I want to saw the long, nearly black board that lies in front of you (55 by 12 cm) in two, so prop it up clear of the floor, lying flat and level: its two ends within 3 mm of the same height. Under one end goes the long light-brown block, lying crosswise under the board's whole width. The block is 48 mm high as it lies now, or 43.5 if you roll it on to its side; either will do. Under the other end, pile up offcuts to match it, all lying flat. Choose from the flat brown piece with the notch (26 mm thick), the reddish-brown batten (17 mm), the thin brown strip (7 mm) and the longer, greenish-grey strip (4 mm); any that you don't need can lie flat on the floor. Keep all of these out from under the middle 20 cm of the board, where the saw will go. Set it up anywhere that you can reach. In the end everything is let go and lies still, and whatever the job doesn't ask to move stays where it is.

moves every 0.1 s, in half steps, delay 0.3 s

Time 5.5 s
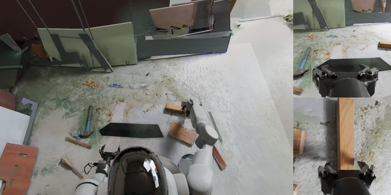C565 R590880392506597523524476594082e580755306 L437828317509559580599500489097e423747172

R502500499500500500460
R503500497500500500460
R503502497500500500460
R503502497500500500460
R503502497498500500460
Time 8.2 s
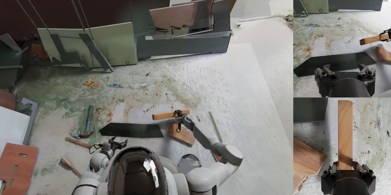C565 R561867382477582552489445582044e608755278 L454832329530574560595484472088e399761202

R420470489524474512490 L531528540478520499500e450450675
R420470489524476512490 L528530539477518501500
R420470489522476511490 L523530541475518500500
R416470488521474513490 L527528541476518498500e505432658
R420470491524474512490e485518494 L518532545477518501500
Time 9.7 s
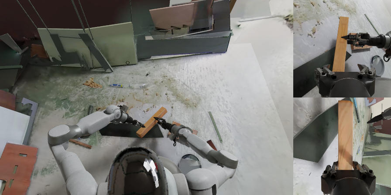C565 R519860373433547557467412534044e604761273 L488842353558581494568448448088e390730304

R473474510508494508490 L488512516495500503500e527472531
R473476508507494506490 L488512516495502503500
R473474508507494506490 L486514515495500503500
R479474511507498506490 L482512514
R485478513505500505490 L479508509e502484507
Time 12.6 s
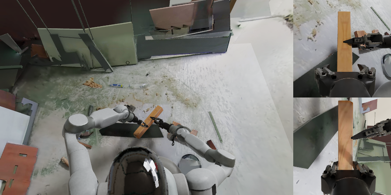C565 R512857374427541555469409526044e602762275 L494856357550586497569458441088e407726317

L506514501
L506514499
L505508497500502500460
L502504500500502500460e509494506
L502502500500500500460
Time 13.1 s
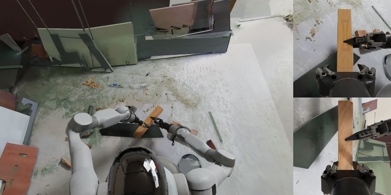C565 R512857374427541555469409526044e602762275 L495859357550587497569458441088e411726318

L502500500500500500460
L500500502502500500460
L500500502502500500460
L500500500500500500460
hold
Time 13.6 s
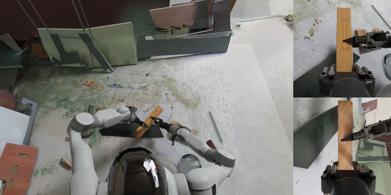C565 R512857374427541556469409526044e602762275 L496860357550586497569458441048e413726319

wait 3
R500502500500500498529
R500502500500500498529
R500502498500498500525
R507510496499500498509 L504498499
R509510498 L504498501
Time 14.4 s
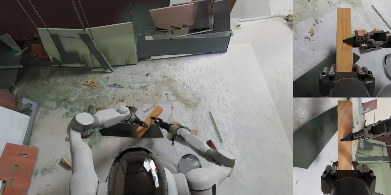C565 R512856374427540556469408526054e602762275 L495860357550587497569458441048e412726319

R503506497 L504498501
R503504497
R503504497
R522492485
R540480470
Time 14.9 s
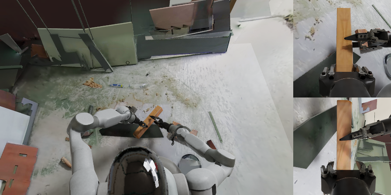C565 R512856374427540556469409526071e603762274 L495860357550587497569458441048e412726319

R553472465
R553468467
R555476468495506503500 L480500491501494502490
R559484469491512504500 L457502482502486507490e465480494
R561494469489518504500 L439506471502482509490e452478486
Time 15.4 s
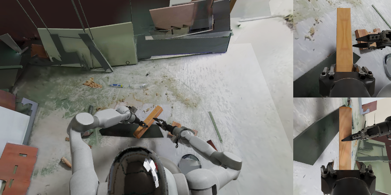C565 R519853368427541555468409526071e609757270 L496860357550587497569458441048e412726318

R562502472485522505500 L438506467500484510490
R560506471482522506500 L437506462500482510490
R562506474482522506500 L440504467502482509490
R562508474483524504500 L441504463500484508490
R562508474483524504500 L440504465500482508490
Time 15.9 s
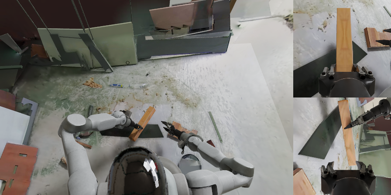C565 R535852358434545561477411541071e618749261 L483861353544590506579465451048e402722315

R558508473482524506500 L438504469502482509490e448502461
R562508474482524506500e516478469 L436504466502482511490e448506459
R560508473482524506500 L440504465502482509490
R561506478484524506500 L446502467501482506490
R561506478484524506500 L440506465500482508490
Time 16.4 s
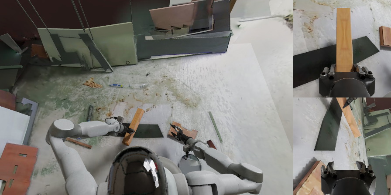C565 R551855349446553566493419559071e624743254 L466862346534593515590473465048e390721307

R562508474483524504500 L437508464502482511490
R560508473483522504500 L437506462502482511490
R560508473482522506500 L439506463500482508490e463508456
R562508474482524506500 L439506465500482508490e464510452
R562508474483524504500 L438506469502480509490
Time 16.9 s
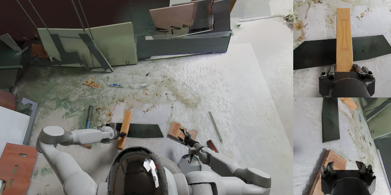C565 R566858340458561567513431571071e628736249 L450863339523595522596481481048e380720299

R560508473483522504500 L441504470502482509490
R560508473482522506500 L441506463500484508490
R561508476482524506500 L442508459500484508490
R561508476482524506500 L441510455500484510490
R560508473483522504500 L444512452500486508490e477508458
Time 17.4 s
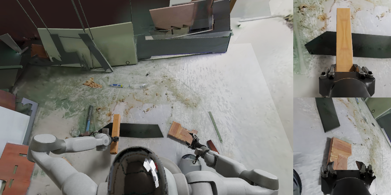C565 R581861331469570564533445577071e631728247 L434864331511596527599489498048e372721289

R562510474483522504500 L447512448501488506490e476508453
R562510474482524506500 L449512447501488506490
R566510475483524504500 L454512450501490506490
R566510475483524504500 L456514442499492506490
R566510475483524504500 L457516438499492504490
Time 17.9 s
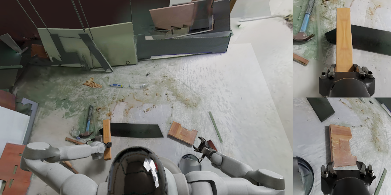C565 R595864322478579557554461575071e633721247 L419867321501596529599496512048e367722280

R568510473483524504500 L462516435499494504490
R568510473483524504500 L464516434
R568510475483522504500e501490494 L469518433500498502490e487506462
R566510475483522504500e501494494 L469518431e487508460
R569508479483526504500 L473518432
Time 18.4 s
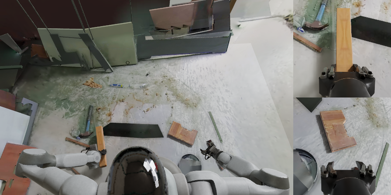C565 R609866314485587547572477566071e634716248 L409870307495595530598499519048e364722273

R564508480485524505500 L477516441
R542504487491514502500 L483510459
R535504490491512502500 L489504479
R534506488489512504500 L495500495
R537504490492512500500 L497500495
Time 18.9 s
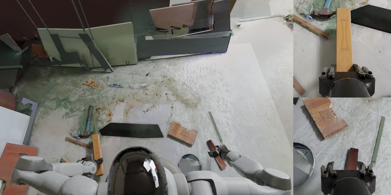C565 R623867307489593535585490552071e634714247 L404874293495595530598499520048e361723266

R527504492496510501500 L497500495
R513504497498506501500 L497500495
R513504497498506501500 L499500496
R511502496495506503500 L499500498
R515502497496506501500
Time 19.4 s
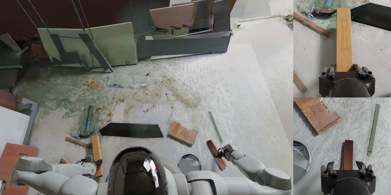C565 R630868303491595529589495545071e634714247 L403875292494595530598499520048e361723265

R515502499498506501500
R512504495498506501500
R513504497496506501500
R506502499
R503500505
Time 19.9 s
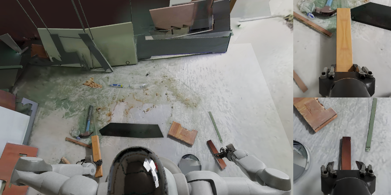C565 R633869302491596526592498540071e634715247 L402875291494595530598500520048e361723265

hold
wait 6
R500520498 L500522500
R503538497500502500500 L500542500
R499530496 L500530500
R499528496 L497520503
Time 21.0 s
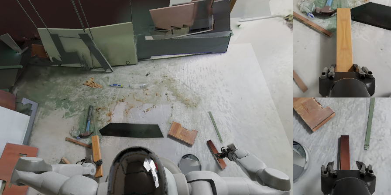C565 R634869302491596525592499539071e634717247 L403875291494595530598499520048e361723265

R502530499 L499520504
R499532494 L500520500
R499522494 L498512500
R499516498 L500506502
R500516500 L501504502
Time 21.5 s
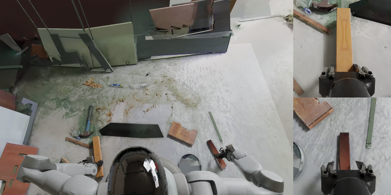C565 R634877301491596525593499538071e632725246 L403882291494595530598500520048e364728268

R499516498 L501504502
R499516498 L502506500
R500516498 L502506500
R500516498 L502504500
R501512496 L501502502
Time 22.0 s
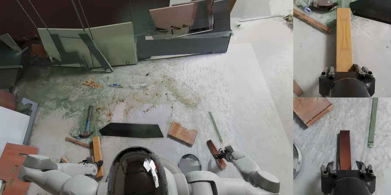C565 R634882301491596525593499538071e630730246 L402884291494595530598500520048e365729269

R499506498
hold
R500500500500500500460 L500502500500500500529
R500500498500500500460 L500502500500500500529
R500500498500500500460 L500500500500500500525
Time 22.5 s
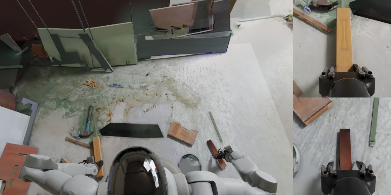C565 R634884301491596525593499538071e629732246 L402884291494595530598500520048e365730269

R500500500500500500460 L500502498500500502508
R500500500500500500460
R500500498500500500460
R500500498500500500460
hold
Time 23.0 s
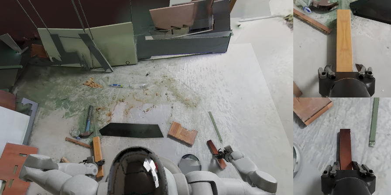C565 R634884301491596525593499538041e629732246 L403884292494595530598500520075e365730269

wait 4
R498474501 L500472500
R498446501500502500490 L500446500
R487434520502504499490 L505434503500502498500
R472440530502508499490 L509432506499504498500
R449462539502510500490 L510450527499518498522
R442478544500512500490 L513470548500532498522e489474485
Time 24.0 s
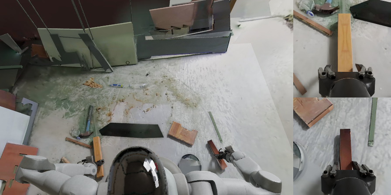C565 R634878301491596525593499536041e631726245 L402878292493595530598501520075e363725267

R435490548501516502490 L507488555502534500515e495488495
R432494552503516503490 L501498558502534500500
R431498547501516502490 L502502560500536500500
R431496547501516502490 L500502560500536500500
R433496550503516503490 L501502558502536500500
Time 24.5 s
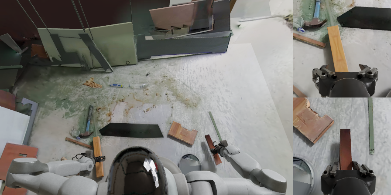C565 R622871310496597526597498523041e633722246 L404869300501596529600500496096e359718264

R433496550503516503490 L499504557501534502500
R433496548501516502490 L501504558500534502500
R431496549501516502490 L501502558500536502500
R431496549503516503490 L497502557501536502500e509506523
R431496549503516503490e478542524 L497504557500536502500e511508523
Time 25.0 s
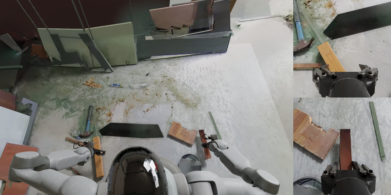C565 R605871321501597526600498506041e629733247 L405870317512596527592500460096e362717270

R433498548501516502490e478538532 L498504559500534500500
R434498546501514502490 L501502564502534500500
R431500539500514502490 L498502561501534502500
R432498543501516502490 L498502559500536502500
R430496551503516503490e470536540 L496502559500536502500
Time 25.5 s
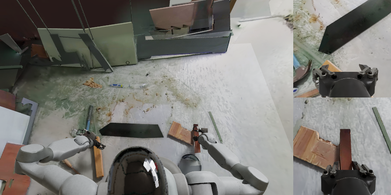C565 R592870332504596527600498492041e624743250 L407871330519596521575500434096e365718278

R433496548501516502490e472530549 L494504560501534502500
R440498543500514500490 L494504558501534502500
R437502540500516500490 L494502558501536502500e534516539
R434500544501516502490 L495502556501532502500e533518535
R434498544501516502490e460528546 L496502550500526500500
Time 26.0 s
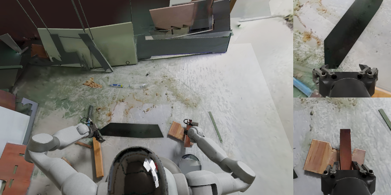C565 R576870343508596526597498477041e616754258 L408872345525596513548500412096e372719290

R460498530501510502490e482508539 L497502530500516500500
R468500523500506500490 L490502514
R473502520499510498490 L494502499
R461496528501508502490
R470498522501506502490e484504525
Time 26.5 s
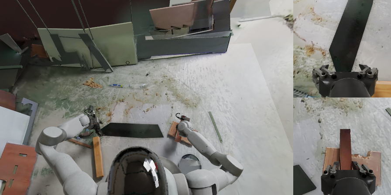C565 R563870352510596525594499465041e606761267 L409872356527596508527500404096e380722298

R483498519500506500490e490500524
R486498515500504498490
R485500511502504500490
R485500511502504500490
R487498513
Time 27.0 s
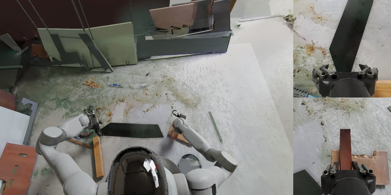C565 R556870357512596524591499459041e602764272 L408872356527596508527500404096e380723298

R484496515500504500490e491500520
R488496514e493498519
R496498509
hold
hold
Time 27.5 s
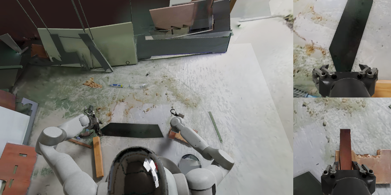C565 R553870359513596523590499456041e599765274 L408872356527596508527500404096e380723298

R499498504
R499498504
hold
hold
hold
hold
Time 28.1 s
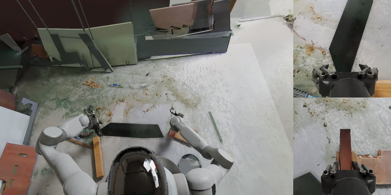C565 R552870360513596523590499456041e598765275 L408872356527596508527500404096e380723298

R502516500 L502518500
R502534500 L504538501
R500532498 L502544500
R499520498 L497536505
R500510502 L496530507
R500506500 L498518508
R498504500 L499514506
R498504500 L499514506
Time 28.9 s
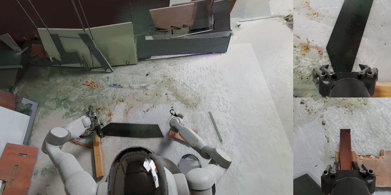C565 R553875360513596523590499456041e596766276 L409881355527596507526499403096e384729299

R498506500 L501514502
R498506500 L499514504
R498504500 L499514504
R498504500 L499514504
L499508504
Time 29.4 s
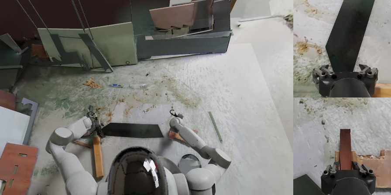C565 R553876360513596523590498456041e596766276 L409885355527596507526500403096e387733300

Re504494507 L499502504
Re504494507 L501500504
R498502500500500500532 L501500504500498500460
R500502500500500500532 L501500502500498500460
R500500500500500500528 L500500502500500500460
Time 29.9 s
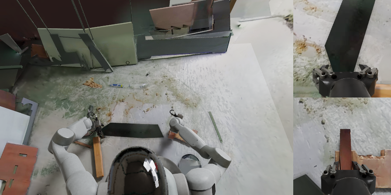C565 R553877360513596524590498456041e596766276 L409887355527596507526500404096e389735300

R500500498500500500511 L500500500500500500460
L500500500500500500460
L500500500500500500460
hold
hold
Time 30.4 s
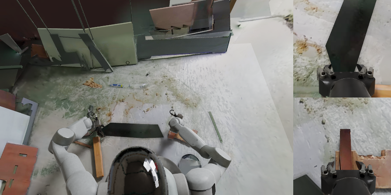C565 R553877360513596524590498456071e597766277 L409887355527596507527500404080e389735300

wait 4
R500472500 L500478500499500506490
R500446500 L500458500495500511490
R523446499 L501444504495500511490
R545460494 L502444500495500511490
R567482485498500500500 L502444500497500512490
R572496484 L503446503497500512490
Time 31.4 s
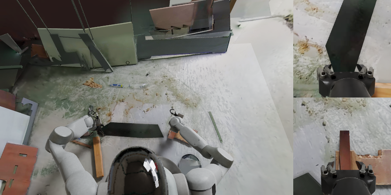C565 R553871359513596523590499456071e599764276 L409882355522598505527499404080e387730301

R576502483 L495454488496498509490
R575502481498502500500 L485460476496494507490
R574502483 L471478456499490506490e458482461
R576502483 L467492447500488502490e454492452
R576504481498500500500 L468500443500488498490
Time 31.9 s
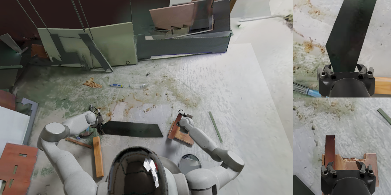C565 R569868356512597523590499456071e609757271 L408869353511599501529498404080e382719301

R578502482 L469498447500488498490
R576502483 L468498445500488500490
R572504482496502499500 L466498445500488500490
R546502488e518474504 L466500443500488500490
R521498499e512480511 L466500443500488500490
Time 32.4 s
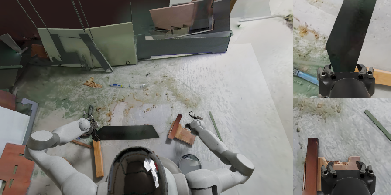C565 R585868351511597522590500456071e617750266 L399867340510599502539498408080e372716290

R504500499 L466500443498490500490
L464500444498490500490
L479500466500494500490
L483500469500494500490
L483498469500494500490
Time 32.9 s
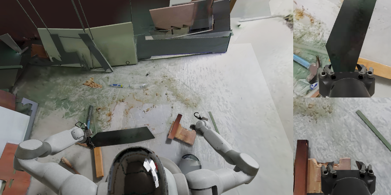C565 R593868349511597520589499455071e620745266 L390867325510599503549498413080e365713280

Re506486510 L478500464500492500490
Re505486512 L485500478
R505502497 L488500483
L489500485500498500490
L486500482
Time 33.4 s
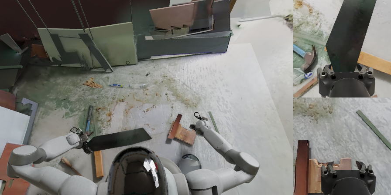C565 R592868350511597520589499455071e620745267 L385867317509599504553498416079e361711273

L490500483500496500490
L490500483
Re504488509 L489500485
Re506486510 L489500487500496500490
R505500497 L490500489
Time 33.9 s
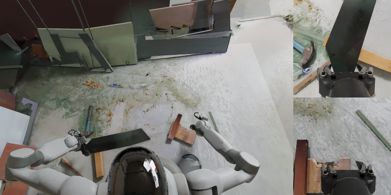C565 R593869349511597520590499455071e620744268 L383867314510599504555498417079e360710270

L493500494
hold
hold
hold
hold
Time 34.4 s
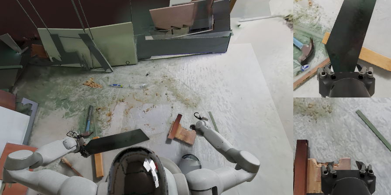C565 R593869349512597520590499455071e621743269 L382867311510599504557498418079e359710268

hold
hold
R501518502 L498516500504500499490
R503538505 L500530502507502496490
R502548500 L500530502509502496490
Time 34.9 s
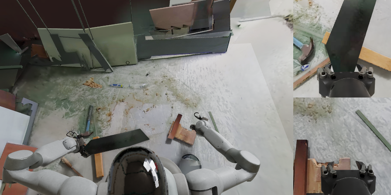C565 R593869349512597520589499455071e621743269 L382867311510599504557498418079e359710268

R499542498 L500522502509502498490
R500532500 L502514500509502498490
R500520500 L504508501506502499490
R500518500 L504504501
R498518500 L504500501
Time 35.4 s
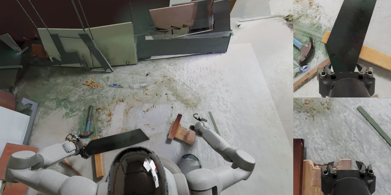C565 R593877350511597520590499455071e618747271 L381873311512599511556502417079e360713268

R498518500 L504500501
R498516500 L504500501
R500516500 L504500501
R500516500e495500511 L504500501
R498512500e497498512
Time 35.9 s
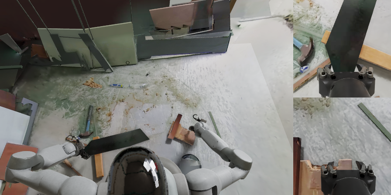C565 R593881350511597520589499455071e616749272 L381874311512598513556504417079e360713268

R500506498500498500460 L504500501500500498519
R499504496500498500460 L504500501500500498519
R502502499500500498460 L500500502500500500516
R500502500500500500460 L498500500498500500505
R500502500500500500460
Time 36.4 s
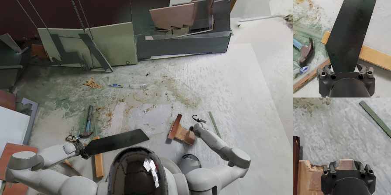C565 R593883350511597521590499456052e615749273 L381874312513598513556504417086e360713268

R500502500500500500460
hold
R500500500
hold
hold
